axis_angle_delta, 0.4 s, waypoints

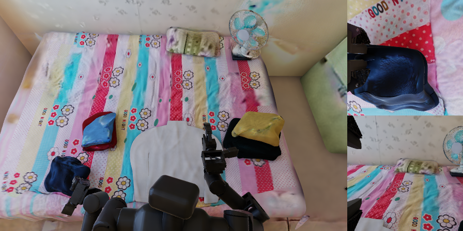R 497 -131 321, 93 16 -34, -34 -6 -94, 82. L 192 536 120, 38 39 -84, 16 86 48, 10. Camera -2 12 1325, 49 3 -87, 9 -100 2

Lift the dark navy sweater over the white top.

right gripper: 8.2
left position: 0.8 1.4 6.1; rotation: 0.97 -0.23 -0.09 10.2; gripper: 0.0
